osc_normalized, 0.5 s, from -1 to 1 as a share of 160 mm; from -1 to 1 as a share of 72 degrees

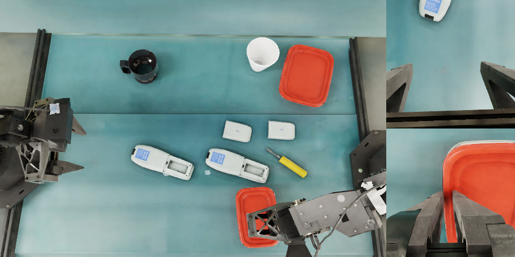R -124 -177 62, -3 -4 -100, -9 100 -4, 8. L 10 240 157, 2 -46 -89, -100 -4 0, 66. Camera -144 7 835, 29 1 -96, 2 -100 0

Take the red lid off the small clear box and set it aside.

[0.002, 0.093, 0.006, 0.002, 0.001, -0.001, 1.00, 0.000, 0.000, 0.000, 0.000, 0.000, 0.000, -0.99]
